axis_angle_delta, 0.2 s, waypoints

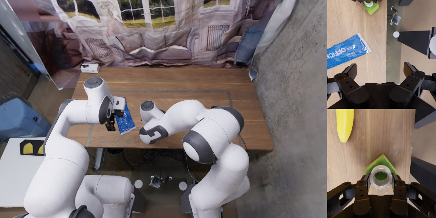R 378 64 81, 1 -1 -100, -100 2 -1, 37. L 333 246 314, 1 -1 -100, -100 0 -1, 85. Camera -101 -15 1155, 52 0 -85, 0 -100 0

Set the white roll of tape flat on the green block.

right position: 0.0 0.4 -1.2; rotation: 0.47 0.88 -0.09 1.1; gripper: 7.3
